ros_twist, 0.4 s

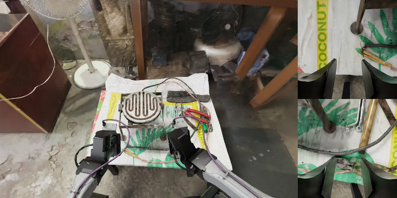R 254 -120 120, 76 3 -65, 11 -99 8, 46. L 257 193 112, 75 -4 -66, -7 -100 -2, 46. Camera -50 15 854, 62 -1 -78, -3 -100 -2

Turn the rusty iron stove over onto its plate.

right_twist: {linear: {x: 0.012, y: 0.095, z: -0.129}, angular: {x: 0.02, y: -0.42, z: -0.04}}
right_gripper: {position: 0.045}
left_twist: {linear: {x: 0.007, y: -0.051, z: -0.124}, angular: {x: -0.01, y: -0.41, z: 0.01}}
left_gripper: {position: 0.045}
